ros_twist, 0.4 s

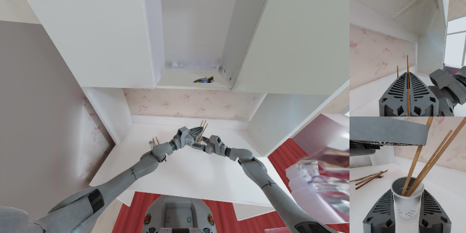R 546 -131 56, 63 68 -37, 73 -68 0, 100. L 538 -159 198, 58 -81 -4, -81 -58 1, 5. Base. Camera 55 23 699, 78 1 -62, 0 -100 -1

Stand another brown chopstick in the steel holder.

right_twist: {linear: {x: 0.000, y: 0.000, z: 0.000}, angular: {x: 0.00, y: 0.00, z: 0.00}}
right_gripper: {position: 0.095}
left_twist: {linear: {x: 0.000, y: 0.003, z: -0.024}, angular: {x: 0.00, y: 0.00, z: 0.00}}
left_gripper: {position: 0.001}
cmd_vel: {linear: {x: 0.000, y: 0.000}, angular: {z: 0.000}}
